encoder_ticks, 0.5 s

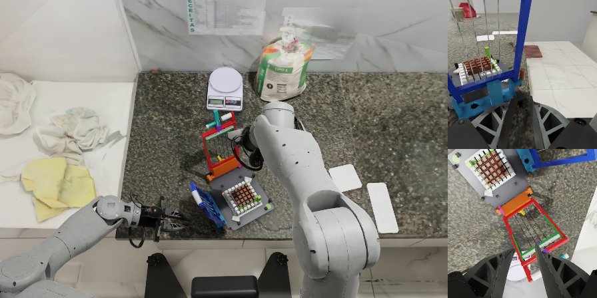R joints 67 -95 -82 -92 19 -44 3, 501 -70 334, 33 23 -92, 2 97 25, 30. L joints 21 -21 17 -95 -57 -22 -51, 330 110 112, -3 -92 -38, -100 4 0, 18. Camera 8 12 1236, 47 -2 -88, -2 -100 2
2807,970,1120,1005,2267,1550,2083,30,2284,1811,2237,969,1398,1797,1462,18

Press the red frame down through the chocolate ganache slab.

2733,940,1101,1111,2600,1597,2284,29,2284,1811,2237,969,1398,1797,1462,19
